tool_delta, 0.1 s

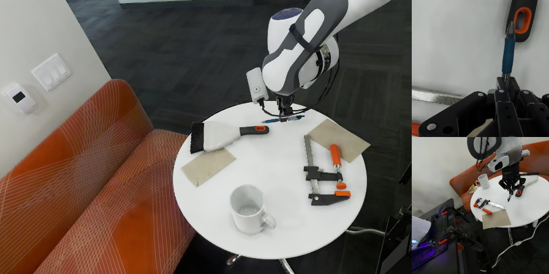R 131 623 623, -1 100 1, -2 -1 100, 9. Camera 707, -15 72 68, 98 20 0

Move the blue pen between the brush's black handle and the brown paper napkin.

R488540517502499507491
